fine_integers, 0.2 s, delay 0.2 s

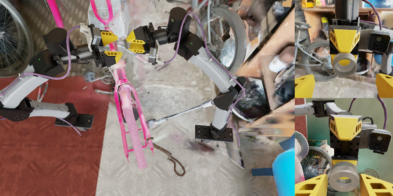R 173 65 691, -37 93 1, -4 -2 100, 33. L 156 112 694, 36 -93 -1, -93 -36 0, 66. Camera -264 -29 1221, 40 2 -92, 9 -100 2
17332,6501,69070,4309,-20126,-20485,3293,15576,11185,69359,14888,-10211,14719,6650

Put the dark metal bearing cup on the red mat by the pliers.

17462,6613,68379,3723,-20224,-20010,0,15580,11184,69353,14883,-10209,14725,6598
